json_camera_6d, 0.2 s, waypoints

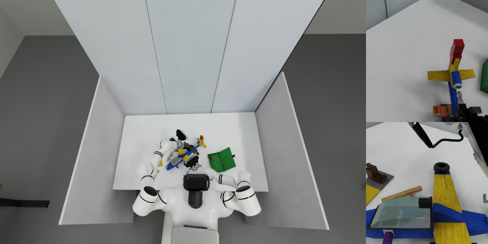R 39 299 1486, -35 -11 93, 81 -53 25, 50. L 63 195 1497, 57 16 80, 58 61 -54, 12. Camera 1522, -2 -46 -89
{"right": {"position": [0.039, 0.299, 1.486], "rotation": [-0.469, -0.840, -0.273, 0.810, -0.533, 0.245], "gripper": 0.050}, "left": {"position": [0.063, 0.195, 1.497], "rotation": [0.580, -0.773, -0.258, 0.579, 0.614, -0.537], "gripper": 0.012}}

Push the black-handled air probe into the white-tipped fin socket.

{"right": {"position": [0.039, 0.300, 1.486], "rotation": [-0.469, -0.840, -0.273, 0.810, -0.533, 0.245], "gripper": 0.008}, "left": {"position": [0.064, 0.195, 1.498], "rotation": [0.585, -0.768, -0.259, 0.573, 0.618, -0.538], "gripper": 0.006}}
